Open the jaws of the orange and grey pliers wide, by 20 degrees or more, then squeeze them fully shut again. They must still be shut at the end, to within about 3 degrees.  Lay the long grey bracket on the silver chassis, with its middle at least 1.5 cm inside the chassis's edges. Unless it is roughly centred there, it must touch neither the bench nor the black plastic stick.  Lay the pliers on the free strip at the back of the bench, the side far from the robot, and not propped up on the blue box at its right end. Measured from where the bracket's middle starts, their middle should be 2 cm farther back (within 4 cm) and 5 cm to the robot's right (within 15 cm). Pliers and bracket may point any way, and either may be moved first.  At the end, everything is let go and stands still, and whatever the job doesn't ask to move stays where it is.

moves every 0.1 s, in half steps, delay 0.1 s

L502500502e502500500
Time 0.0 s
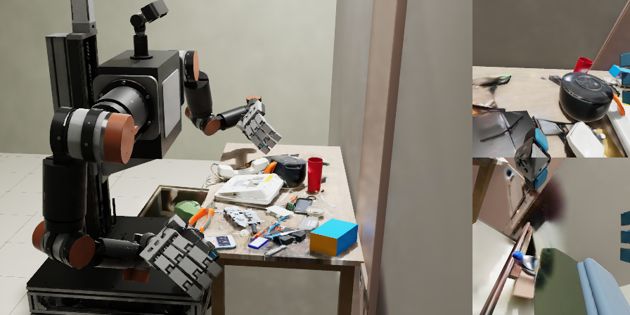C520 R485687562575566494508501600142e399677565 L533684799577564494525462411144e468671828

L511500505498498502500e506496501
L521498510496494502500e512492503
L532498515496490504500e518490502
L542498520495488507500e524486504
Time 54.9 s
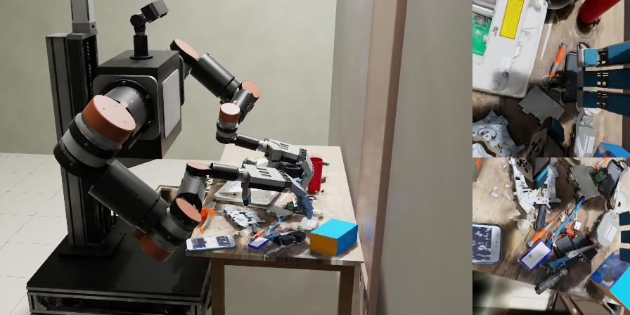C520 R523692664483598507407482531140e466660574 L545693702487599493591515538036e510627776

R477500486500502500500 L478500482
R481500490 L485498485
R479502494 L483500490500502500500
R475502494500502500500 L479502490500504502500
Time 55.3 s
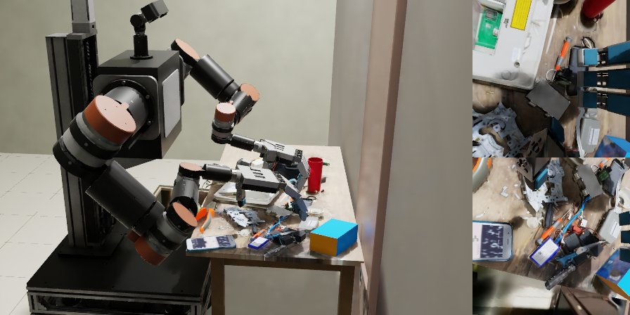C520 R518692661483598508407482533140e464662572 L540693698486599494592515536036e508629773

R473502492 L477502490
R471502495500502500500 L477500490500504502500e494516497
R478502496 L481500492e494516501
R478502496500502500500 L483502494
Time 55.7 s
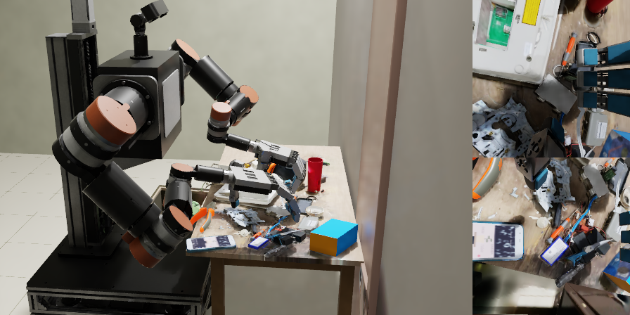C520 R513692659484598508408482534140e461665572 L535693697485599495593516534036e507631772

R475504494e472520503 L479502490502502502500
R473504494500502500500e468522503 L477502490502504502500
R471504495 L477502490500504502500
R478502496 L481502492
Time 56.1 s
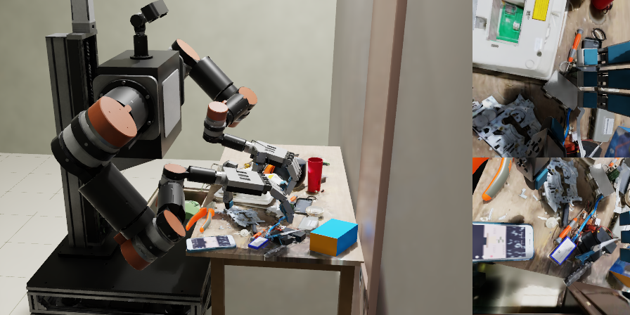C520 R508693658484598509408482536141e456668572 L531693695484599496593517532037e506632771

R478502496500502500500 L481502492502502502500e492518497
R475502494 L479502490502504502500e492520499
R473504494500502500500e466520505 L477502490
R471504495500504500500e460520506 L477500490500504502500
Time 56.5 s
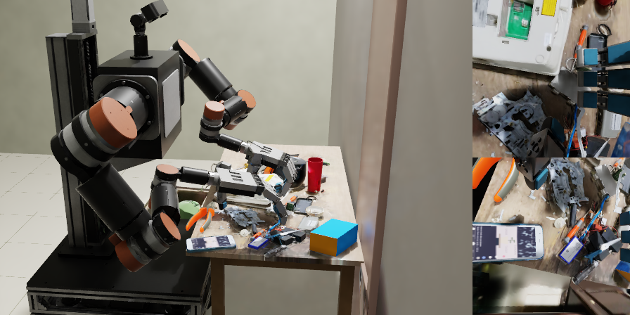C520 R503693657485598509409483537141e453670573 L526694693482598497594518531037e505635770

R476504496 L481500492
R478504502500504502500 L486504495502504502500
R476506504498506500500 L486506495504508502500
R472508507 L484506496506508501500
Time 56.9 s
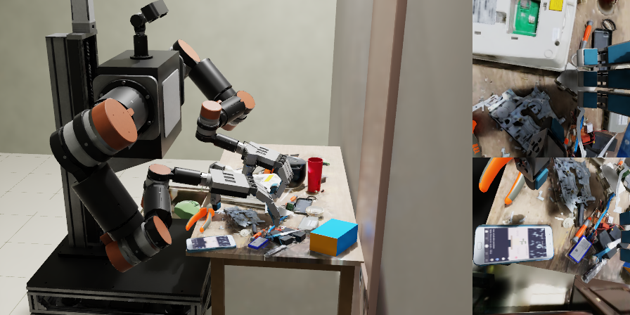C520 R497694656485598509410482540141e447673575 L522694692481598499594519528037e504635769

R472508507498504500500e462514520 L484506497506508503500e497512506
R480506504e463514517 L490504497502506504500e497516508
R478506506500506502500 L490506497502506502500
R476506504500506500500 L486506497504508502500
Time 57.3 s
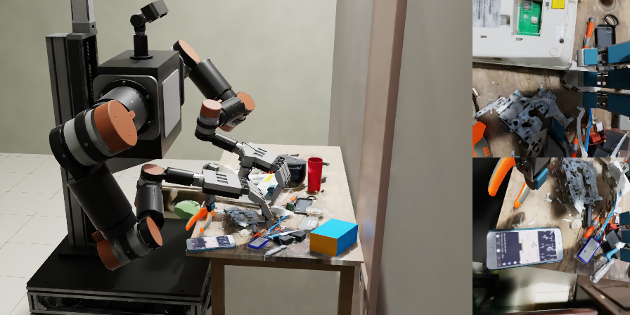C520 R492695657485599508412483543141e441675578 L519695692479598504595520523036e504637770

R472508507498506500500 L484506497504508504500
R472508507498506500500 L484506496504508504500
R480504506 L490504497504506502500
R482506506498504500500 L490504499504506500500
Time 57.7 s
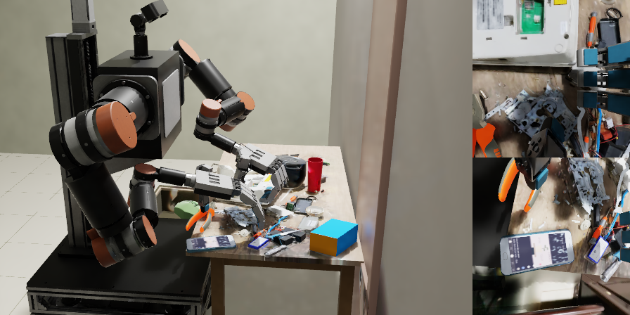C520 R487697658485599508414484547141e436676583 L516697691477597508596521518037e504637770

R479510510498508500500e470504523 L488506499504508500500e496510504
R477510512500506500500e468504523 L488508499504508502500e497512506
R479508510500506500500 L488508499504506502500
R483506508 L490506499504506502500
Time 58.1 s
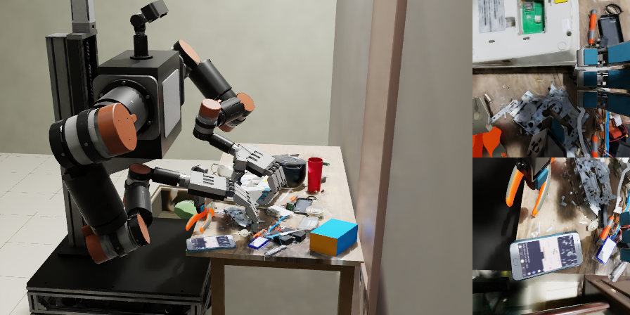C520 R483699660486599507416484552141e432677587 L513698691478597513597521514037e504638771

R485506507500504500500 L492506499502506502500
R487506507500506500500 L492506499502504502500
R487504507 L492506501502504500500
R488504505500502500500 L486510499504506502500
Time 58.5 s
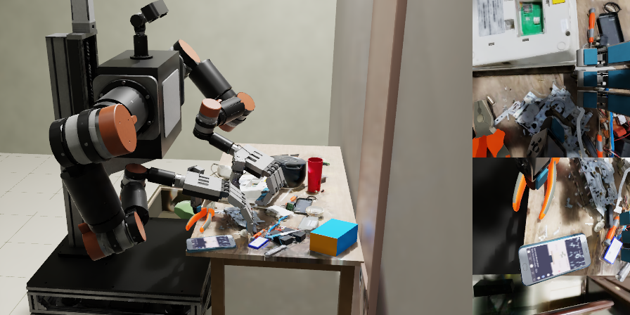C520 R480700661486599508418484555141e429677590 L512698692478596515597521510036e504637771

R490504505500504500500 L490506499
R491504507 L482516500504508504500e494510501
R493504507498502500500 L490508499502506502500
R492504505 L496502498
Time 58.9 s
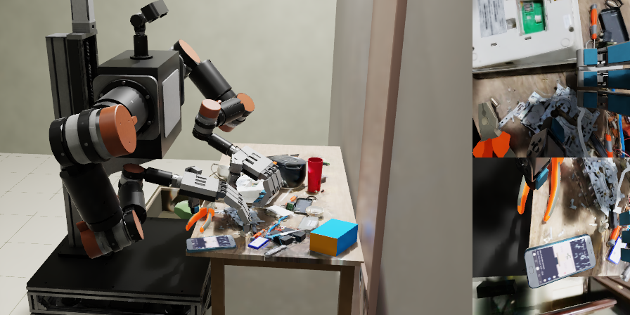C520 R478701662487599507419485557141e427677592 L510700692477596518597522507036e504638772

R492502505500502500500 L496502498502502500500
R494502503 L496502498
R496502502
R498502502 L500504498502502500500
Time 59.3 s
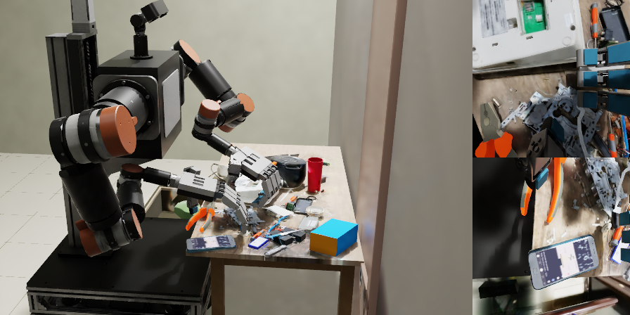C520 R477701663487599507420485558141e426676593 L509700692478595520597522507036e504638771

R498504502 L500506498
R500504500 L500504498
R500504500 L500504498502500498500
R500506500498502500500 L502504498
